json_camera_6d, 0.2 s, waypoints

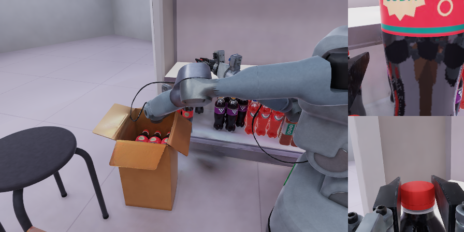R 122 -274 1022, -54 -50 67, 84 -28 47, 28. L 125 -148 1097, 70 -40 59, 72 36 -60, 86. Camera 769, 0 -86 -51
{"right": {"position": [0.122, -0.274, 1.022], "rotation": [0.046, -0.816, -0.576, 0.838, -0.282, 0.467], "gripper": 0.028}, "left": {"position": [0.125, -0.148, 1.097], "rotation": [-0.030, -0.843, -0.537, 0.718, 0.355, -0.598], "gripper": 0.086}}

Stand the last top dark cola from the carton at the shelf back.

{"right": {"position": [0.122, -0.274, 1.022], "rotation": [0.046, -0.817, -0.575, 0.838, -0.282, 0.467], "gripper": 0.001}, "left": {"position": [0.119, -0.149, 1.088], "rotation": [-0.027, -0.845, -0.535, 0.717, 0.357, -0.599], "gripper": 0.087}}
